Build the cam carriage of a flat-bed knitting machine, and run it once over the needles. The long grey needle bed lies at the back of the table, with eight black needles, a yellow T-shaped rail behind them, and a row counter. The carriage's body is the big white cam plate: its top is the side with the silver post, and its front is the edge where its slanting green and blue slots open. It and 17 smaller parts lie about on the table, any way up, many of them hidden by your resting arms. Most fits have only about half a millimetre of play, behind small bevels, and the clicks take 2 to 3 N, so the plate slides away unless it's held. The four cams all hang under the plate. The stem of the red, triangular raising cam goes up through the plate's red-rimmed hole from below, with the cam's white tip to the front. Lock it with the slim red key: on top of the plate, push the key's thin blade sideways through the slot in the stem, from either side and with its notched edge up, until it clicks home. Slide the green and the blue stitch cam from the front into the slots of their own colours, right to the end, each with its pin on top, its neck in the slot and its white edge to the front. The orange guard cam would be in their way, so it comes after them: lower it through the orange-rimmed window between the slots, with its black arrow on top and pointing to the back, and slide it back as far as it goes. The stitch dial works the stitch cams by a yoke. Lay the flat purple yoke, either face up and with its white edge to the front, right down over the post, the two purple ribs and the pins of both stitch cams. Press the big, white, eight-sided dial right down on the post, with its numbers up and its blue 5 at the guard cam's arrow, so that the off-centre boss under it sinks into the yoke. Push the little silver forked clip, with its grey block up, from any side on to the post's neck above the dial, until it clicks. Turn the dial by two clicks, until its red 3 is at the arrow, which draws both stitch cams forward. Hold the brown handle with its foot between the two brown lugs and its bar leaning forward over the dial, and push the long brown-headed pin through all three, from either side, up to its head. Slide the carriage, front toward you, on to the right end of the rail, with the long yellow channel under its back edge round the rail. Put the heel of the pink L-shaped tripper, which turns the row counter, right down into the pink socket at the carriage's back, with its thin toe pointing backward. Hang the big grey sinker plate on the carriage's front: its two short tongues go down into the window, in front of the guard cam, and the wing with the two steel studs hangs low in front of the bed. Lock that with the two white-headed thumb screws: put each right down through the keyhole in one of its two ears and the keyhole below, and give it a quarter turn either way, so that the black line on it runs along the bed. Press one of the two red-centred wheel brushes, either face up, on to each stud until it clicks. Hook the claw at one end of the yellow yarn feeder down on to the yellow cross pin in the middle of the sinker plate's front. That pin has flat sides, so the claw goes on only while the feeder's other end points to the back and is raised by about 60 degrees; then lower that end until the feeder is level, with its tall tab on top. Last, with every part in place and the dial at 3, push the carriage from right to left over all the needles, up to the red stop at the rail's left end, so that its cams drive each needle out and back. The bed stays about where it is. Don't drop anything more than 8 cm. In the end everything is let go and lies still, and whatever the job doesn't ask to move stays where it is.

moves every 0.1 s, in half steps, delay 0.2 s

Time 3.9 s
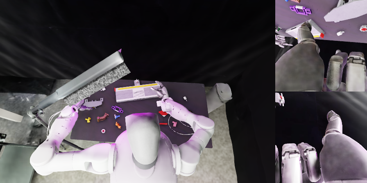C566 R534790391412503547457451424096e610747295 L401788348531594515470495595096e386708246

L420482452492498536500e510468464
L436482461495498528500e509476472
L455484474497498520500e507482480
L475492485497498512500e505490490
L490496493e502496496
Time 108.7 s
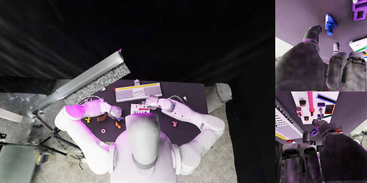C566 R519797348475596512569527433023e618735293 L460815327503600498600497504046e409702300

L500504502500502502493
L500506500498500500492
L500508498
L500508500
L502508500
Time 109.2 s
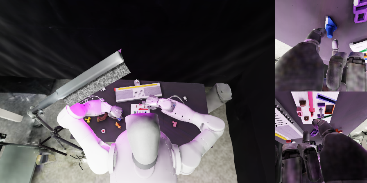C566 R519797348475596512569527433023e618735293 L460817327502600498600498504029e412702303

L502504500
L500504500
L500506500e510498509
L500508500e512498509
L500506500
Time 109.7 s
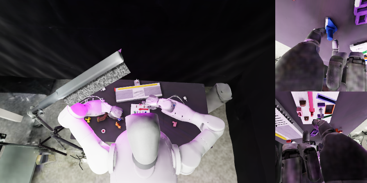C566 R519797348475596512569527433023e618735293 L460818327503600498600497504029e412703304

L500508498
L500506500
L502502500500500500472
L502500500500500500472
L500502500500500502494
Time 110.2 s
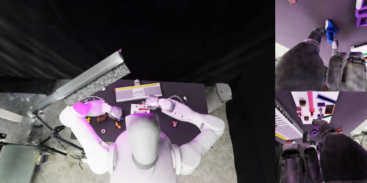C566 R519797348475596512569527433023e618735293 L460820327503600498600497504019e414704305

L500502500500500502494
L498502500500500500494
hold
hold
hold
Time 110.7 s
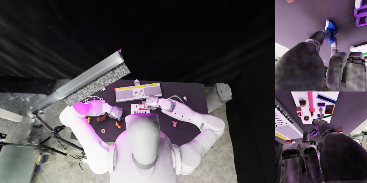C566 R519797348475596512569527433023e618735293 L461820328503600498600497504009e414704305

hold
R500500500500500500476
R500500500500500500476
hold
hold
hold
